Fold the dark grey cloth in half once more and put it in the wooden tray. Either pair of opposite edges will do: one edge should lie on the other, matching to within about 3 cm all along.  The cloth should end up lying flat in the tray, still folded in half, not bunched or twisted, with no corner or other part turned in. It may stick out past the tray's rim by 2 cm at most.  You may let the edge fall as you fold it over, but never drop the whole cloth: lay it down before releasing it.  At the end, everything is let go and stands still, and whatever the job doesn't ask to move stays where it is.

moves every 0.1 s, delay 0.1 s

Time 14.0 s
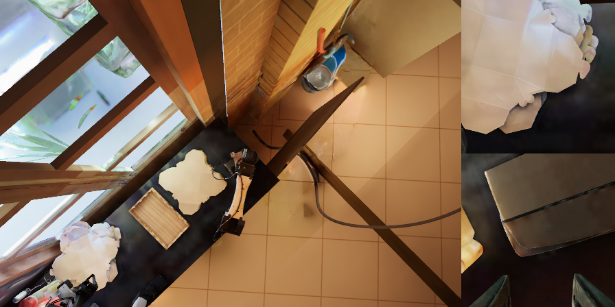C586 R512816251491600502592507539041 L331776120472590533574499567098

R489492514515478490500
R492492514514481491500
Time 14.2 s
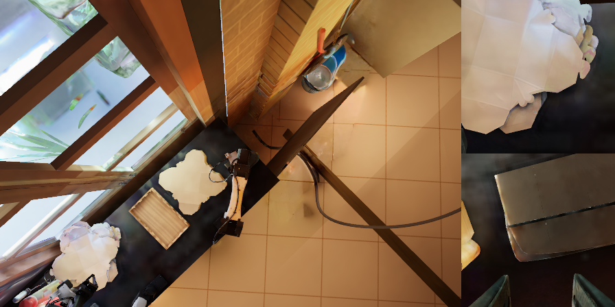C586 R509816252495600505586502550041 L331776120472590533574499567098

R494493514513484492500
R495493514513487494500
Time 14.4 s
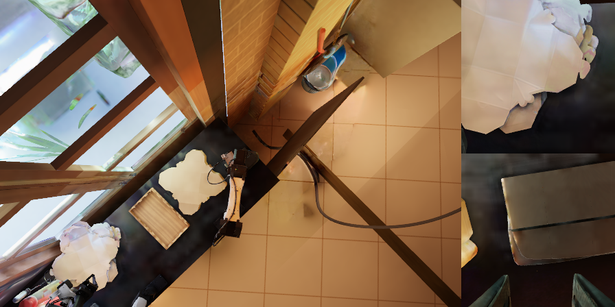C586 R507815253498600507582498558041 L331776120472590533574499567098

R496493513512489495500
R496492512512489495500
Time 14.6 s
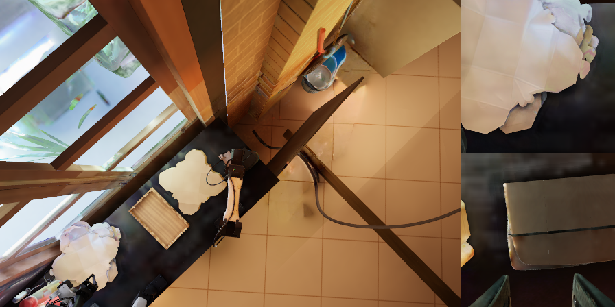C586 R506816254499600508578495562041 L331776120472590533574499567098

R495492512512489495500
R494492511512489496500
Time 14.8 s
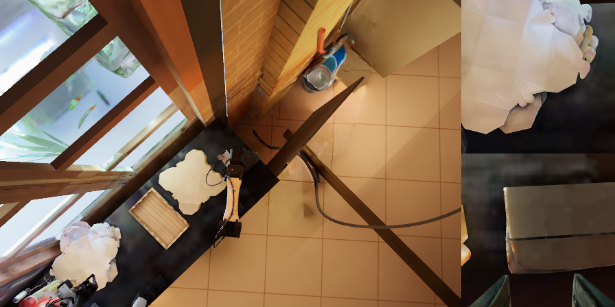C586 R505816255500600510576493565041 L331776120472590533574499567098

R497492510511492497500
R500491509511494497500
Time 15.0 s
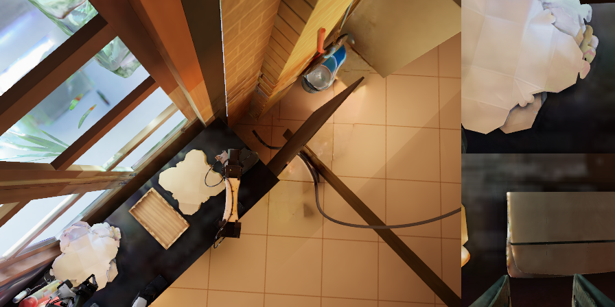C586 R503816256501599511573492568041 L331776120472590533574499567098

R502491508510496498500
R501492507509496498500
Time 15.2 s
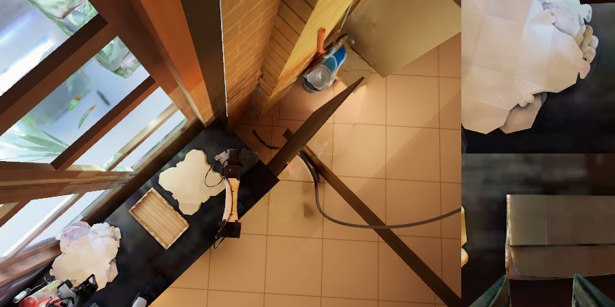C586 R503816256501599512572491569041 L331776120472590533574499567098

R501492507509497498500
R501492507509497499500
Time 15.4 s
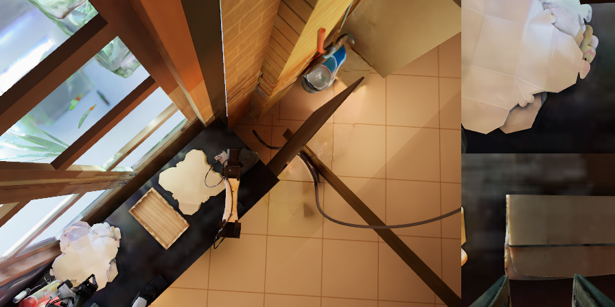C586 R503816256501599513571490569041 L331776120472590533574499567098

R501492506508498499500
R501495505506498499500
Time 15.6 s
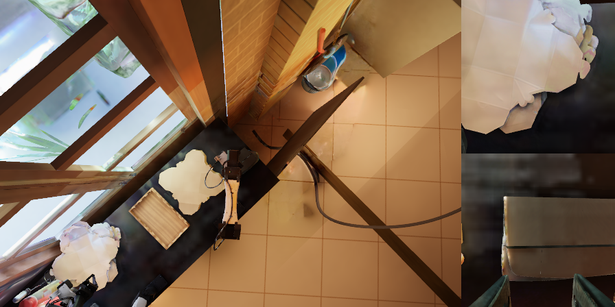C586 R503815257502599517570487570041 L331776120472590533574499567098

R501499504
R501501502
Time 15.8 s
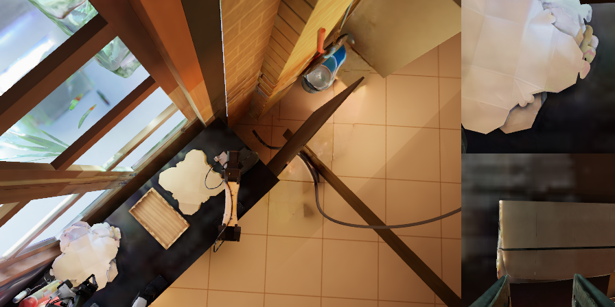C586 R503814257502598520569484570041 L331776120472590533574499567098

hold
hold
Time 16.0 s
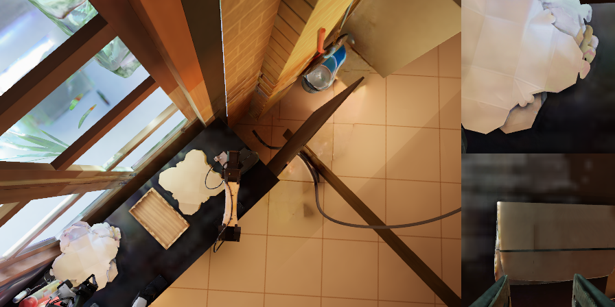C586 R503814258502598521569483570041 L331776120472590533574499567098

hold
hold
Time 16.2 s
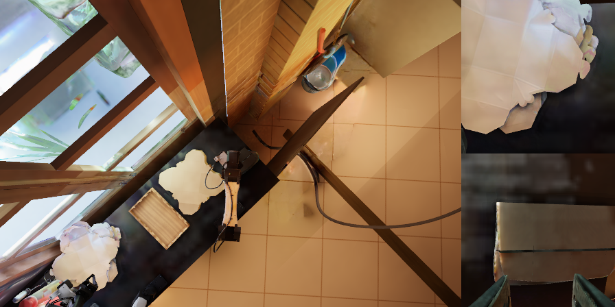C586 R503814258502598521569483571041 L331776120472590533574499567098

R495515499497502503500
R489529499495504505500
R486536499493505506500
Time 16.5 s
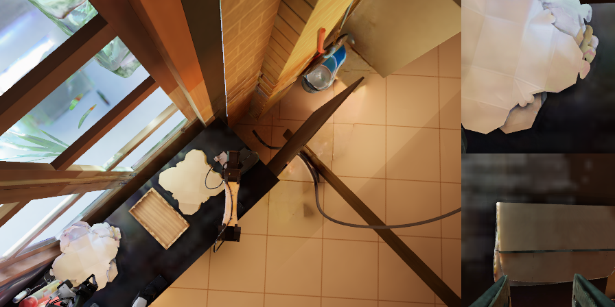C586 R503815258502598521569484570041 L331776120472590533574499567098

R483541502493506507500
R481542505495506508500
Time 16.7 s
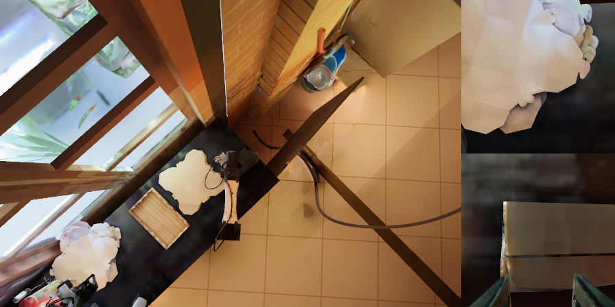C586 R502821257501599517570487570041 L331776120472590533574499567098

R483534504496506507500
R485531504498505506500
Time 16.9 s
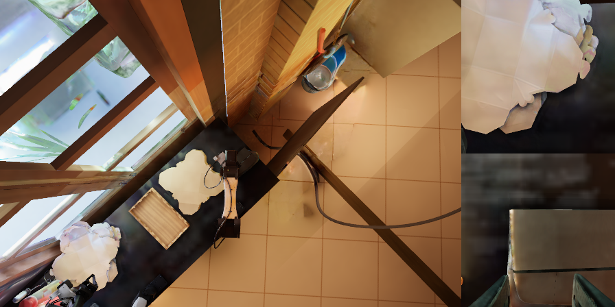C586 R500827256500599514572491569041 L331776120472590533574499567098

R487527505499504506500
R488527504499503505500
